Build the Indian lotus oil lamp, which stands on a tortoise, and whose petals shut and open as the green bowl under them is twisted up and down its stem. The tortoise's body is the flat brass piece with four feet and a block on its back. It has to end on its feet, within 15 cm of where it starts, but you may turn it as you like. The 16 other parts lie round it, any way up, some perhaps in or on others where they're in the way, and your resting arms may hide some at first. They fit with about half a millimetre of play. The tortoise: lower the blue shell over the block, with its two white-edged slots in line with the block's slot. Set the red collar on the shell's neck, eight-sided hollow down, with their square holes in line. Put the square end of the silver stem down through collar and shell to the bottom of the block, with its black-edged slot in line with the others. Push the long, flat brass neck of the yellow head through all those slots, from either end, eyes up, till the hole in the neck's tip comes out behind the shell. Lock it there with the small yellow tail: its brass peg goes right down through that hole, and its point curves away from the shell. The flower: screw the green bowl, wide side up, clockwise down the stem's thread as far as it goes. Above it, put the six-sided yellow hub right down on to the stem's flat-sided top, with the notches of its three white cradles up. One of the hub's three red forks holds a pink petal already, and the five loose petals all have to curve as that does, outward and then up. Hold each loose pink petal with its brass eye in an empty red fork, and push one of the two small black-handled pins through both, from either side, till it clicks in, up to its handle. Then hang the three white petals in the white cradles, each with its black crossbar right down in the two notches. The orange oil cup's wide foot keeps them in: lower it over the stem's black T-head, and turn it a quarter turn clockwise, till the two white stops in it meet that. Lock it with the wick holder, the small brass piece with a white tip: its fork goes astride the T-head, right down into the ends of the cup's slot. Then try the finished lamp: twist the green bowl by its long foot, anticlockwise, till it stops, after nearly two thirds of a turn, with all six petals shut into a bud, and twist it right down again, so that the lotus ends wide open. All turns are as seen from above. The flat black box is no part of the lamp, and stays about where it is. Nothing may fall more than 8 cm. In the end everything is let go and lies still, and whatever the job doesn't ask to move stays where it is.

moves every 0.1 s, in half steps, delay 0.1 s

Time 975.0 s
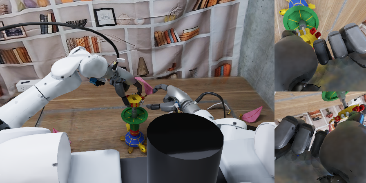C536 R518637424426559532470514406066e630617332 L497641431505600496541502591059e408608346

R459454472505488513500 L500504498
R458454474505490513500 L500506498
R460456474505490513500 L500506496
R460458474505490513500 L500506496
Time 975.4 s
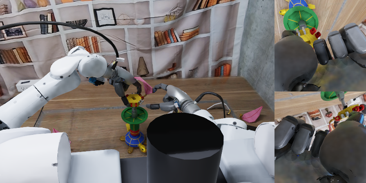C536 R517637424425558532470514406066e630617332 L496640431505600496541502591059e407608346

R462458474505490511500 L500506496
R464458474505490511500 L500506496
R464460476505490511500 L500506496
R464460476505490511500 L498506496
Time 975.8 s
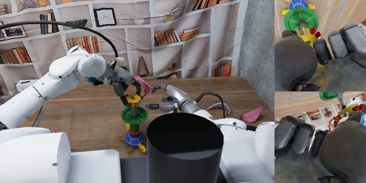C536 R517636424425558532470514406066e629618332 L496640431505600496541502591059e407607345

R466462476503490510500 L499506494
R468462479503490510500 L501506494
R468462479505492509500 L502506496
R470464479505492509500 L502506498
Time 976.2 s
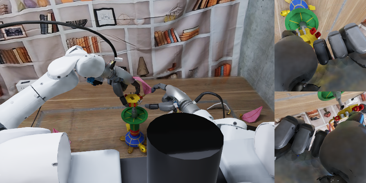C536 R516636423424557531471513405066e630617332 L495640430505600496541501591059e406607344

R470464481503492508500 L502508498
R470464481503492510500 L502508498
R470464481503492510500 L504508498
R470464481505492509500 L504508498
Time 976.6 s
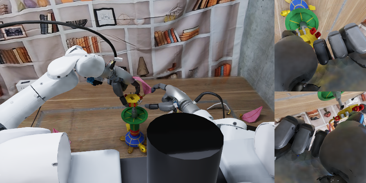C536 R516636423424557531471513405066e629618332 L495640430505600496541502591059e406607344

R470464481505492509500 L504508498
R470464481503492508500 L508506501
R470464481503492510500 L512506503
R470464481505492511500 L516502504
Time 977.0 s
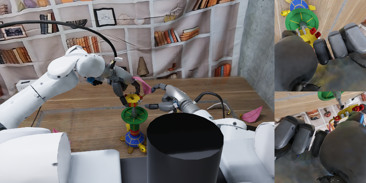C536 R516636423425557532471514405066e629618332 L495639430505600496541502591059e406607345

R468466479505490511500 L518500506498500502490
R466466476503490510500 L514504503
R466466476503490510500 L512510503
R464464474503490510500 L508516503
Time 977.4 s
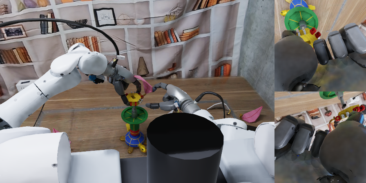C536 R517636424425557533470515406066e630617332 L496639431503600495540503591059e408607347

R462464474503490510500 L508520501
R462464474503490510500 L508518501
R460462474503490510500 L506516499
R460460474503488510500 L504514500
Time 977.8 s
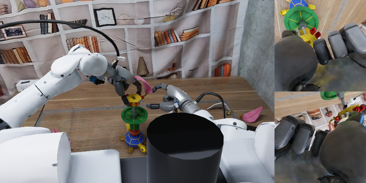C536 R518636424425558533470514406066e630617332 L496640431504600495540503591059e408607346

R460460474503488510500 L506512501
R460458474505490513500 L506512501
R460458474505490513500 L506510501
R460458474505488513500 L506510501
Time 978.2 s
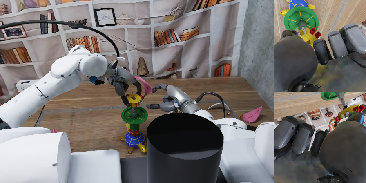C536 R518637424426558533470514406066e630617332 L496640431504600495541503591059e408608346

R460458474503488512500 L504510500
R460458474503490510500 L504510500
R460458474505490511500 L506510499
R460458474505488513500 L506510499
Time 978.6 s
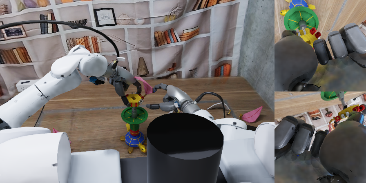C536 R517637424426558532470514406066e629617332 L496640431504600495541503591059e408608346

R460458474505488513500 L506510501
R460458474505490513500 L506510501
R460458474503490510500 L506510499
R460458474503490510500 L506510501
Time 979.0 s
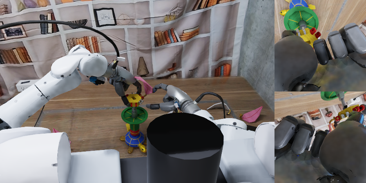C536 R517637424425558533470514406066e630617332 L496640431504600495541503591059e408608346

R460458474505488513500 L506510499
R460458474505488513500 L506510499
R460458474505488513500 L506510499
R460458474505490511500 L506510501
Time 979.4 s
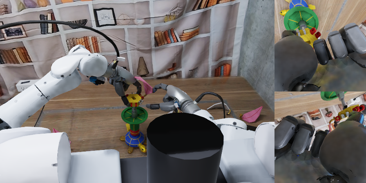C536 R517637424425558532470514406066e630617332 L496640431504600495540503591059e408608346

R460458474503490510500 L506510501
R460458474503490512500 L506510499
R460458474505488513500 L506510499
R460458474505488513500 L506510499
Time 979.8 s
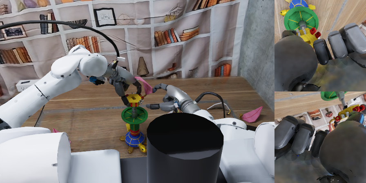C536 R517637424426558532470514406066e629618332 L496640431504600495540503591059e408608346

R460458474505488513500 L506510501
R460458474505490513500 L506510501
R460458474503490510500 L506510499
R460458474503490510500 L506510499
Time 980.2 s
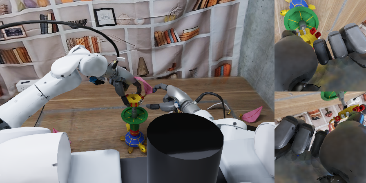C536 R517637424425558532470514406066e630617332 L496640431504600495540503591059e408608346

R460458474505488513500 L506510499
R460458474505488513500 L506510499
R460458474505490513500 L506510499
R460458474505490511500 L506510501
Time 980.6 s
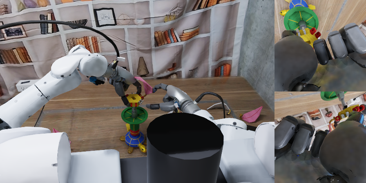C536 R517637424425558532470514406066e630617332 L496640431504600495540503591059e408608346

R460458474503490510500 L506510501
R460458474503488512500 L506510499
R462456474505488513500 L506510499
R462458474505488511500 L506510499
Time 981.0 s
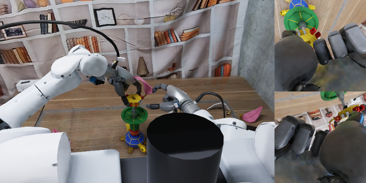C536 R517637424425558532470514406066e629618332 L496640431504600495540503591059e408608346

R460458474505490511500 L506510501
R460458474505490513500 L506510501
R460458474503490512500 L506510501
R460458474503490512500 L506510501
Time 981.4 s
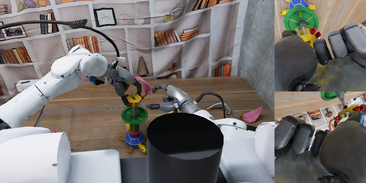C536 R518637424425558532470514406066e630617332 L496640431504600495540503591059e408608346

R460458474505488511500 L510504499
R460458474505488511500 L514500499
R460458474505490513500 L512506501
R460458474503490512500 L508514501
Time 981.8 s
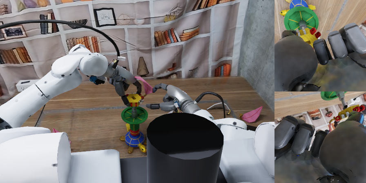C536 R518636424426558533470514406066e630617332 L496640431504600495540503592059e408608347

R461460472503488512500 L506518501
R459460472503488510500 L506516501
R459458472505488511500 L506514501
R458458474505488513500 L506512501
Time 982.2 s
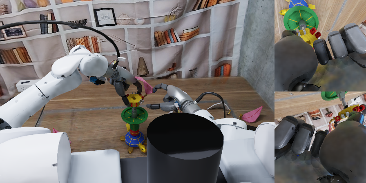C536 R518637424426559533470514406066e630617332 L497640431504600495540503591059e408608347

R459456472505488513500 L506512501
R459456472505488513500 L506512501
R459456472505490513500 L506512501
R459456472505490513500 L506512501
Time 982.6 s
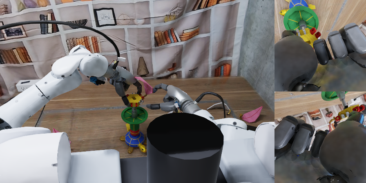C536 R518637424426558533470514406066e630617332 L497640431504600495540503591059e408608347

R459456472503488512500 L506512501
R459456472503488512500 L506512501
R459456472505488513500 L506512501
R459456472505488513500 L506510501
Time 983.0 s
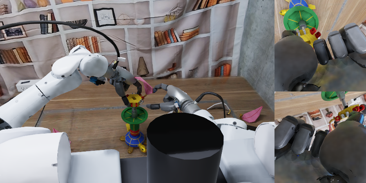C536 R518637424426558532470513406066e630617332 L497641431504600495540503591059e408608347

R459456472505488513500 L506510501
R458456474505488513500 L506512501
R458456474505488513500 L506514503
R459456472505488513500 L506518503
R459456472505488513500 L506520503
R459454472505488513500 L506526501
R457452472505488513500 L504528500
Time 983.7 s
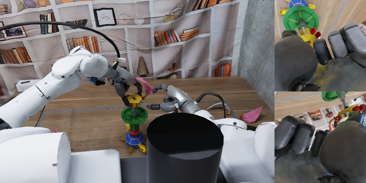C536 R518637424426559532470514406066e630617331 L497641431504600495541502591059e408608346

R457452472505488513500 L500500500
R455450471507488513500 L500500500500500500490
R456448474507488513500 L500502502
R456452474505488513500 L500506500
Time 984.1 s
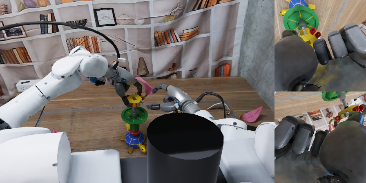C536 R518637424426559532470514406066e630617331 L497641431504600496541502591059e408608346

R458454474505490513500 L500506498
R458454474505490513500 L500504498
R460456474505490513500 L500506496
R462456474505490511500 L500506496
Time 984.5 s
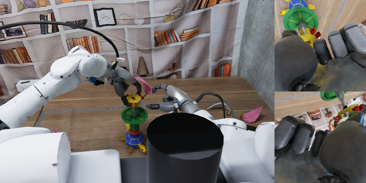C536 R517637424425558532470514406066e629618332 L496640431504600496541502591059e407608346

R462458474505490511500 L500506496
R464458476505490511500 L500506496
R464460476503490510500 L500506496
R466460478503490510500 L500504496
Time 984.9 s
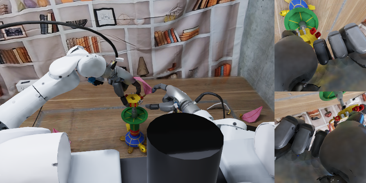C536 R517636424425558532470514405066e629618332 L495640430504600496541502591059e407607345

R466460478505490511500 L500504496
R468460479505492511500 L500504496
R468464481505492511500 L502506496
R470464481503492508500 L502508496
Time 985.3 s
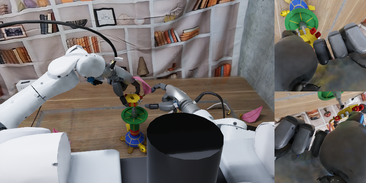C536 R516636423424557532471514405066e629618332 L495639430504600496541502591059e406607345

R470466481503492508500 L502508498
R470464481505492509500 L504508498
R470464481505492509500 L504508498
R470464481503492510500 L504508498
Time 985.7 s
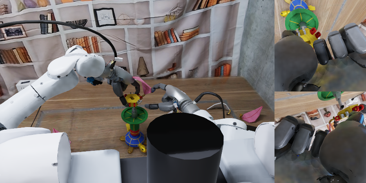C536 R516636423424557532471514405066e629618332 L495639430504600496541502591059e406607345

R470464481503492510500 L504508498
R472464481505492509500 L508506501
R470466481505492509500 L514506501
R470466481503492508500 L516502504498500502490
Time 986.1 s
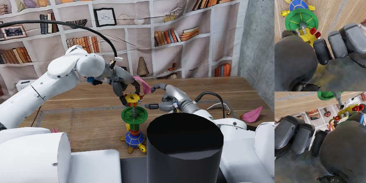C536 R516635423425557532471514405066e629618332 L495639430504600496541502591059e406607345

R468468479503490510500 L518502502
R466464478503490510500 L516504504
R466466476503490510500 L514510505
R464466474503490510500 L510516503
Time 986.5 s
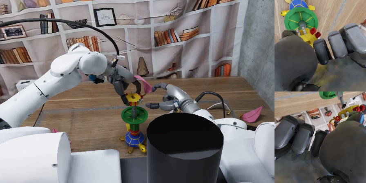C536 R517636424425558533470515406066e630617332 L496639431503600495540503592059e408607347

R462464474503490510500 L508520501
R462464474503490510500 L508518499
R460462474503488512500 L506516499e500496502
R460460474503488512500 L506512499e500494504
